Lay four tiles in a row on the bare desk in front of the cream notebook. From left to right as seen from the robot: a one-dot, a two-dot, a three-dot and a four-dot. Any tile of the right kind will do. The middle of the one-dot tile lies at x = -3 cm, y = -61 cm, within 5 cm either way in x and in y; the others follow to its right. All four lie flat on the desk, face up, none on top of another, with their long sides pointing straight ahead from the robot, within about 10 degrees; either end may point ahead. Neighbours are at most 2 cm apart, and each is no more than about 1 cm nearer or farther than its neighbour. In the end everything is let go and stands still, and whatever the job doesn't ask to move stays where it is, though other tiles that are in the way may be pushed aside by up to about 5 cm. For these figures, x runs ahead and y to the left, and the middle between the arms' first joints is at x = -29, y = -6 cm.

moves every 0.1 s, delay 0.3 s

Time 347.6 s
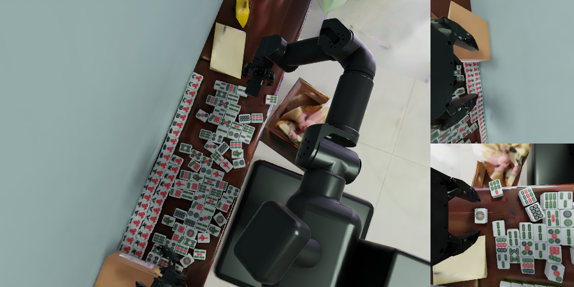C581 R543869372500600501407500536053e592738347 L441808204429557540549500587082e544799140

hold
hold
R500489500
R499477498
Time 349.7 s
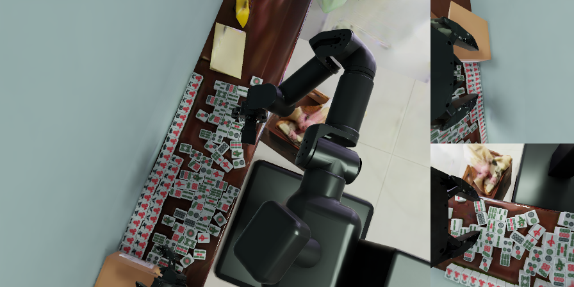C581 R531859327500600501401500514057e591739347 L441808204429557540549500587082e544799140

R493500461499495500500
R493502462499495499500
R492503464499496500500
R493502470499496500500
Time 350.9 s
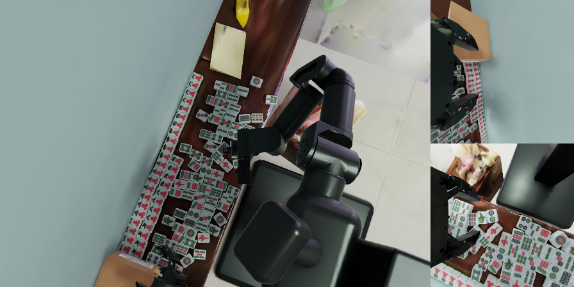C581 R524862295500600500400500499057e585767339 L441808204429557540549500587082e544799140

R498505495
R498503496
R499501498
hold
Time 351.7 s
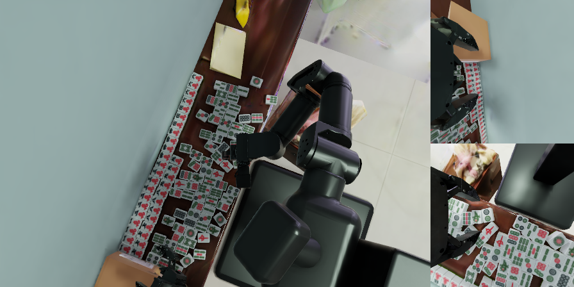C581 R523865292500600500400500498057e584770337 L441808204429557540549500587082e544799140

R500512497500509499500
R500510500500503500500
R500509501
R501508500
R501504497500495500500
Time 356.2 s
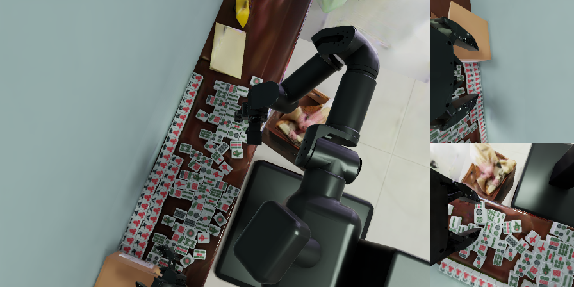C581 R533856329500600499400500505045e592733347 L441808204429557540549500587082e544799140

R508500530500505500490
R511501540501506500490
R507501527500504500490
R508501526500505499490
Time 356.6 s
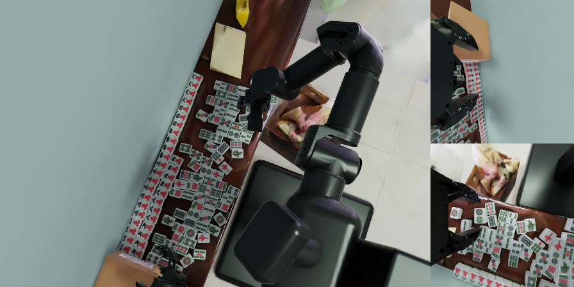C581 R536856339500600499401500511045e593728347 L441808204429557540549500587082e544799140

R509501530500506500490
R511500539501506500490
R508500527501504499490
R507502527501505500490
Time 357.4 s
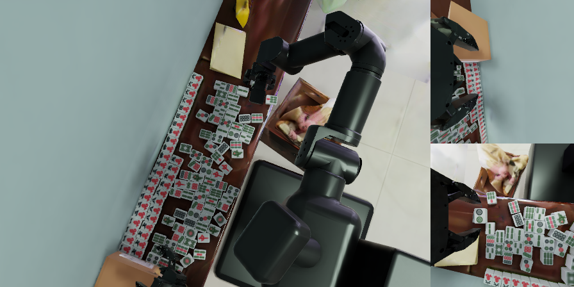C581 R542856364500600500403500526045e593724347 L441808204429557540549500587082e544799140

R507515522500504500490
R508515525501505500490
R507511521500504500490
R504512511
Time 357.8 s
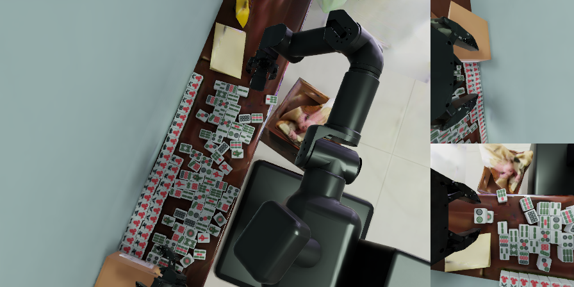C581 R545859375500600500405500531045e593728347 L441808204429557540549500587082e544799140

R503513505
R501513500
R501511500
R501509500
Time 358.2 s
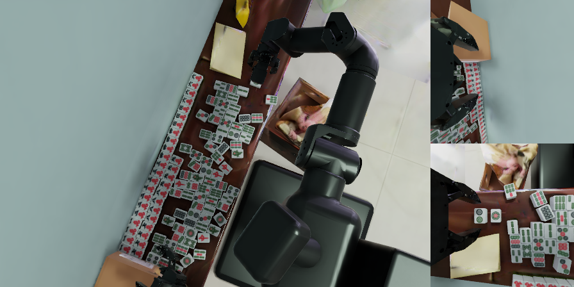C581 R547863382500600500407500535045e592734347 L441808204429557540549500587082e544799140

R502508500
R502508500
R502506500
R501505499
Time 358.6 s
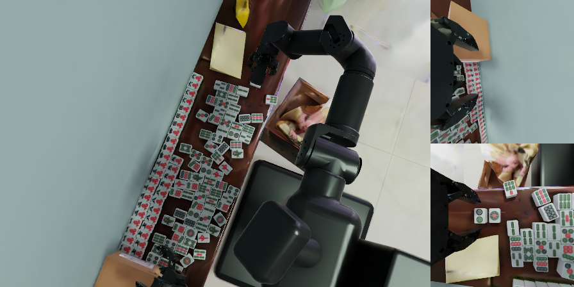C581 R547867382500600500407500536045e592739347 L441808204429557540549500587082e544799140

R501504499
R501503498500500499514
R501502498500500499510
R500501498500500500507
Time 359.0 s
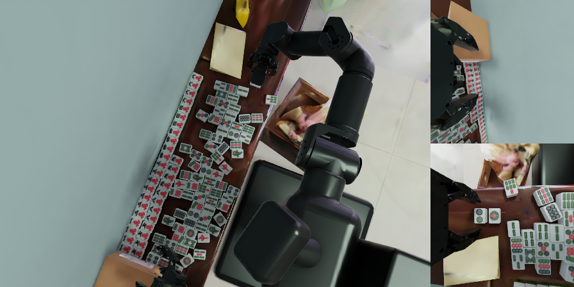C581 R547869382500600500407500536045e591740347 L441808204429557540549500587082e544799140

R500501498
hold
hold
hold
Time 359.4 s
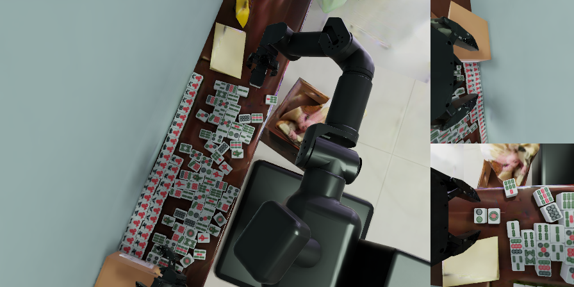C581 R547870382500600500407500536053e591740347 L441808204429557540549500587082e544799140

hold
R499488499
R497475498
R487475491500502500505
R477483481500503500505
R471488475499502501500
R480491485
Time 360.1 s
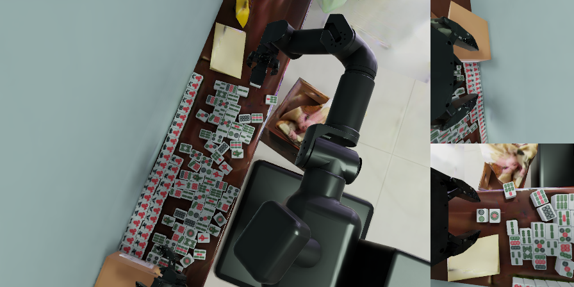C581 R546864381500600501407500537053e592736347 L441808204429557540549500587082e544799140

R480495486500502500500
R476497482501504499500
R466497474500503501500
R477497482
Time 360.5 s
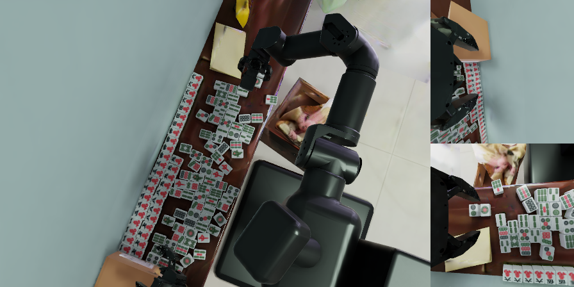C581 R538860374500600500408500540057e591734347 L441808204429557540549500587082e544799140

R477498483499502502500
R474499481500503501500
R468499475499503501500
R476498483
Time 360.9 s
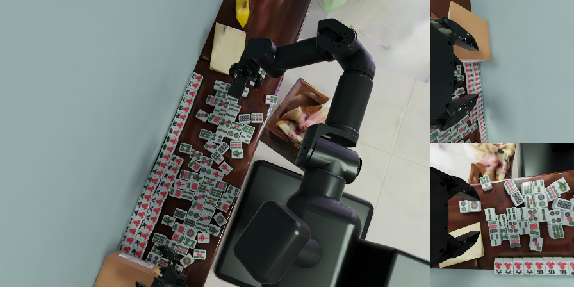C581 R529859367501600500410500544057e590739347 L441808204429557540549500587082e544799140

R476498484500502501500
R474499481501503500500
R468499473499503501500
R477498483
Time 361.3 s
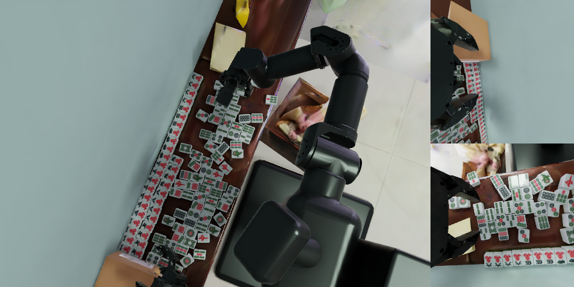C581 R519859359501600500412500547057e588747346 L441808204429557540549500587082e544799140

R478498484500503501500
R475499481500504500500
R469500473499503500500
R478499484
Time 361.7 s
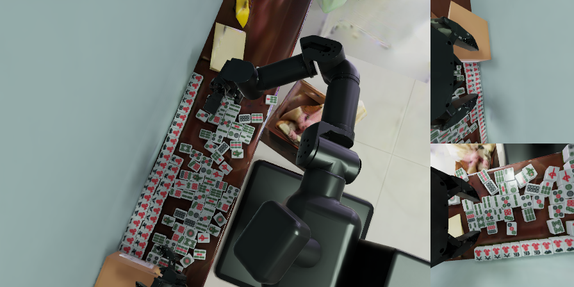C581 R510859352500600500413500550057e584755345 L441808204429557540549500587082e544799140

R478500484500503501500
R476501483500504500500
R474502478499503500500
R479501485
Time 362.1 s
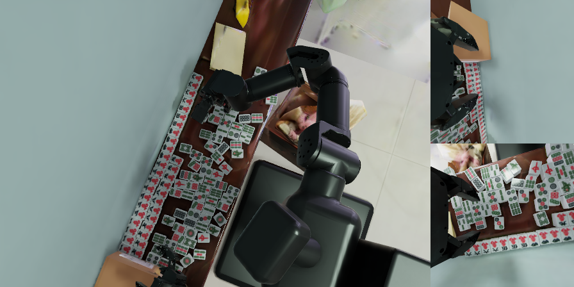C581 R500859344500600500416500555057e576764341 L441808204429557540549500587082e544799140

R485504489500502500500
R489507491
R492508494
R493506495
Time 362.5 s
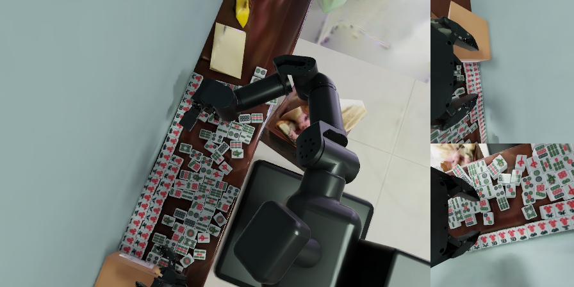C581 R491860337500600500418500558057e568771338 L441808204429557540549500587082e544799140

R494504497500501500500
R494504497
R494504497
R494504497
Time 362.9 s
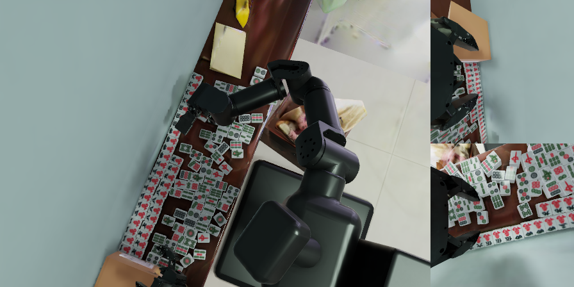C581 R488863334500600500419500558057e565773336 L441808204429557540549500587082e544799140

R495504497501501500500
R497502499
R498500499
R498499501
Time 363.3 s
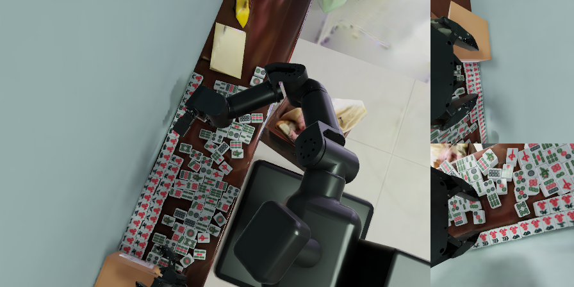C581 R486865333500600500420500559057e563775335 L441808204429557540549500587082e544799140

hold
hold
hold
hold
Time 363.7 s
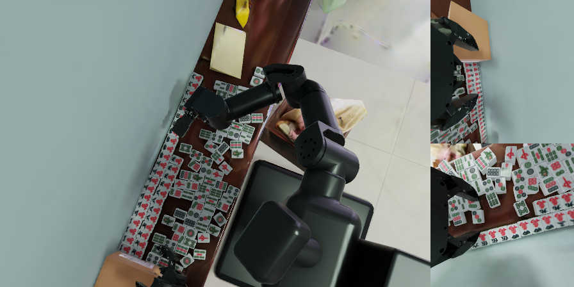C581 R485865332500600500420500560057e562776334 L441808204429557540549500587082e544799140

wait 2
R501505501
R501510501499501500500
R502511500
R502510500
R501509499
R501509499
R501505500500497500500
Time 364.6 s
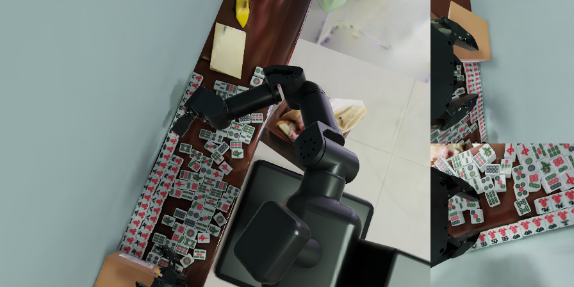C581 R485868333500600500420500560057e562777333 L441808204429557540549500587082e544799140

R502502502500494500500
R503500504500493500494
R503499504500493500494
R502499502500496500478
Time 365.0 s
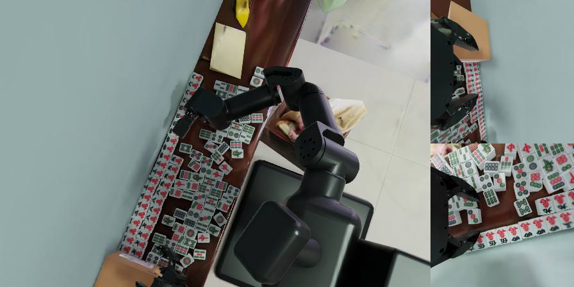C581 R485870332500600500419500558057e562777333 L441808204429557540549500587082e544799140

R502500501500499500480
R501500501500500500485
R501500501501500500491
R501500501500500500491
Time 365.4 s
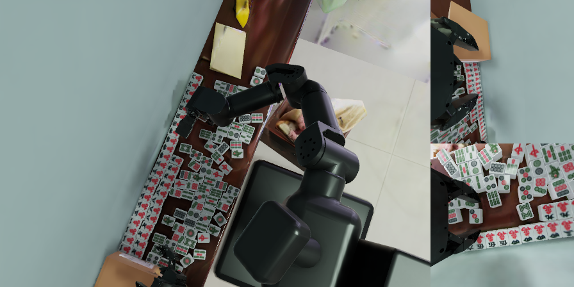C581 R486870333500600500415500552047e563776334 L441808204429557540549500587082e544799140

R501500501500500500491
R500494501
R500488501
R500479500
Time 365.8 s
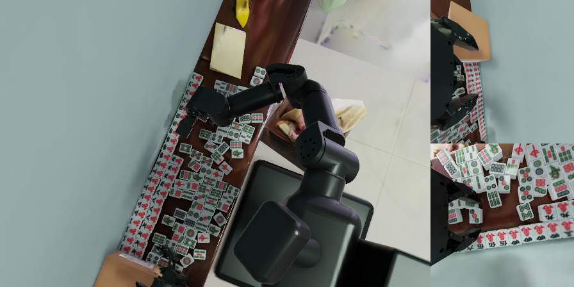C581 R486870333500600500415500552045e563776334 L441808204429557540549500587082e544799140

R498473500
R497482500
R497493500
hold
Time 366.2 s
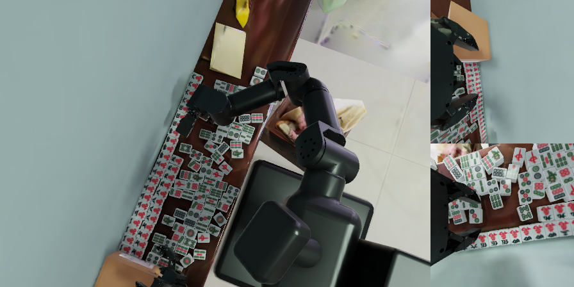C581 R487865334501600500415501552045e564774335 L441808204429557540549500587082e544799140

hold
R505491504
R510482509500499500490
R519486517500498500490
R525493521
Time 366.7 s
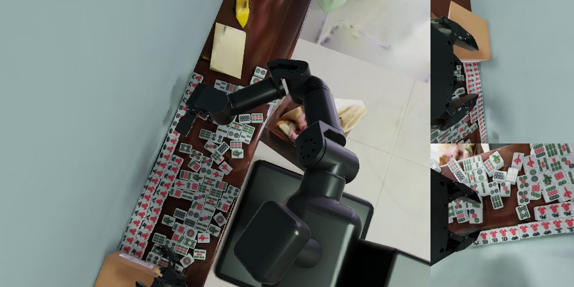C581 R487861334500600500415500552045e565772337 L441808204429557540549500587082e544799140

R529497524500498500490
R516498514
R517500513500498500490
R522501517
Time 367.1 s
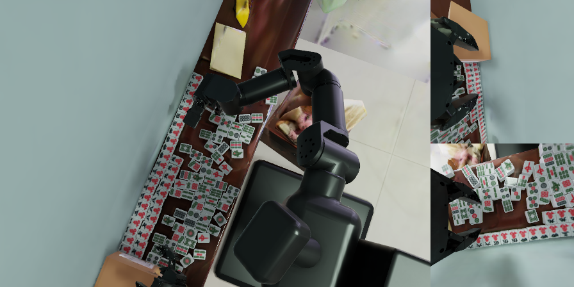C581 R495856341500600500413500550045e573766341 L441808204429557540549500587082e544799140

R529500526501498499490
R519500516
R519501516
R524501519499498500490
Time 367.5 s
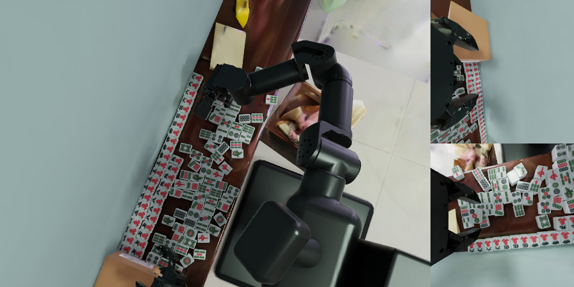C581 R502856347500600500412500548045e579760343 L441808204429557540549500587082e544799140

R529500526
R520501518
R520501517501498500490
R524501520
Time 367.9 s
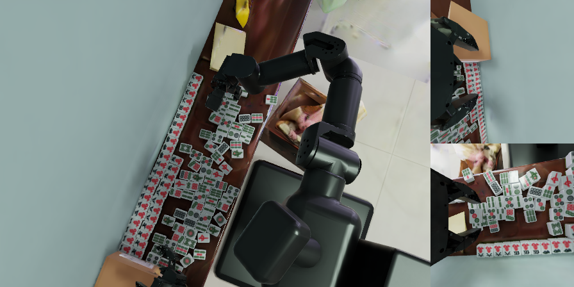C581 R512856356500600500411500545045e586751346 L441808204429557540549500587082e544799140

R530500527500498499490
R520501517
R521501518
R525502519500498500490
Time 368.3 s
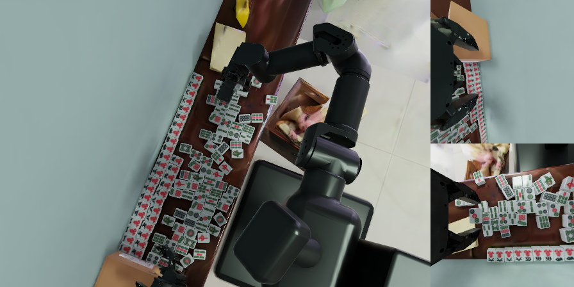C581 R521856364499600500410500543045e589742347 L441808204429557540549500587082e544799140

R531501527
R522502516
R522503517500499499490
R525504519500498500490
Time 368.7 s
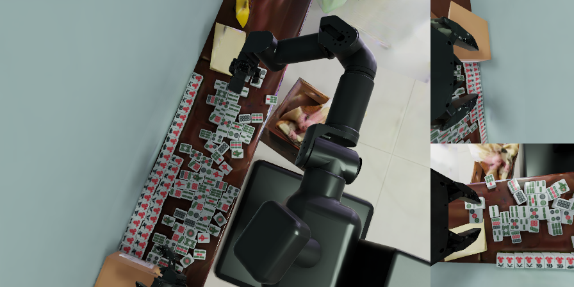C581 R529856372499600500409499540045e591735347 L441808204429557540549500587082e544799140

R531504527501499499490
R522503517
R520509516500499500490
R519514516
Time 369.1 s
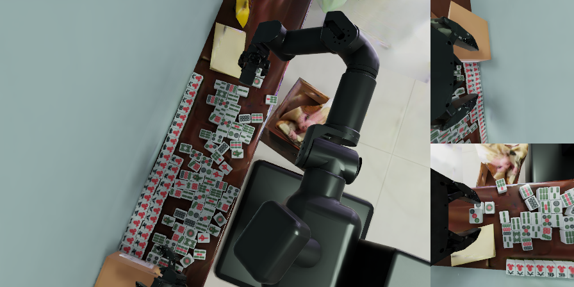C581 R538856379499600500408499538045e591732348 L441808204429557540549500587082e544799140

R522515517500499499490
R517512513
R509513507
R503514503
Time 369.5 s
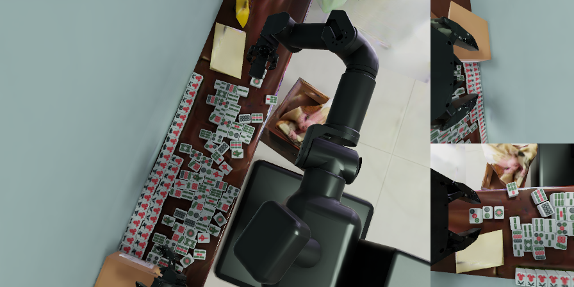C581 R546860386500600500407500536045e591734347 L441808204429557540549500587082e544799140

R500512499
R500509501
R499507501
R500507500
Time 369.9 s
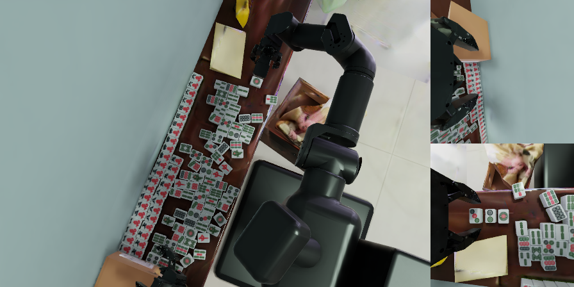C581 R550865388500600500407500536045e592739347 L441808204429557540549500587082e544799140

R500507500
R499505500
R499504500
R498503500
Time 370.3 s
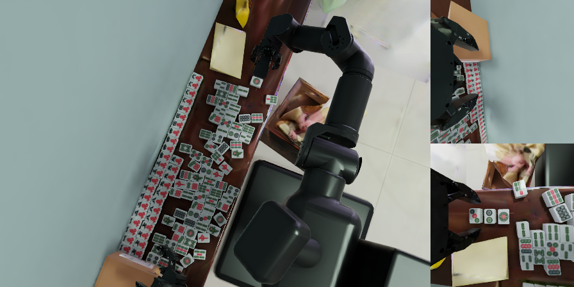C581 R550868389500600500407500536045e592743346 L441808204429557540549500587082e544799140

R499502499500500500514
R498501499500500500510
R499500500500500500507
hold
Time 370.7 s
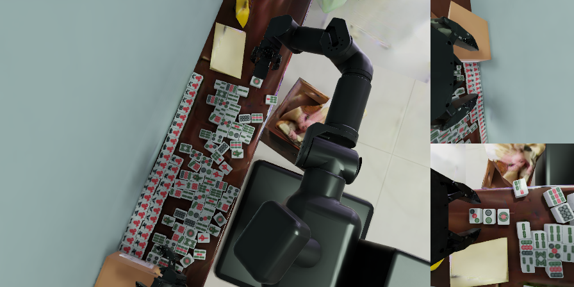C581 R550870389500600500407500536045e591744346 L441808204429557540549500587082e544799140

hold
hold
R498489498
R498476497
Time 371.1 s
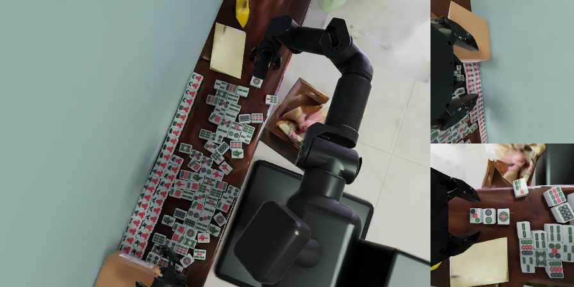C581 R550870389500600500407500536053e591743346 L441808204429557540549500587082e544799140

R492476488500501500512
R486484475500502500512
R483489468499502500510
R484492469499502500500
R482497468500502500500
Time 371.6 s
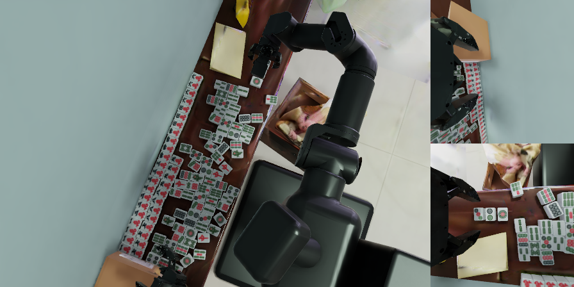C581 R548862388500600501407500538055e592736347 L441808204429557540549500587082e544799140

R480498466500502500500
R487499476
R486499478499502500500
R483500474500503500500
